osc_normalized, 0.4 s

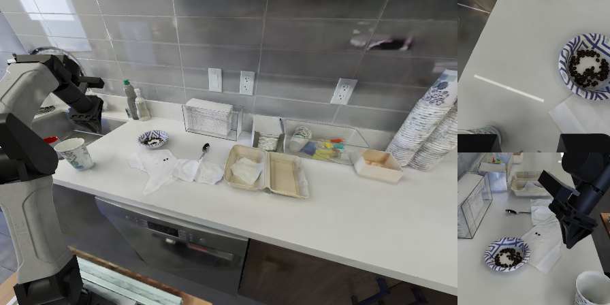R 392 259 160, 47 25 -85, 37 -93 -7, 15. Camera 22 -369 482, 76 22 -61, 30 -95 3

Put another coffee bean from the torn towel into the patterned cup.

[0.207, -0.355, -0.141, 0.014, 0.107, -0.451, 0.55]
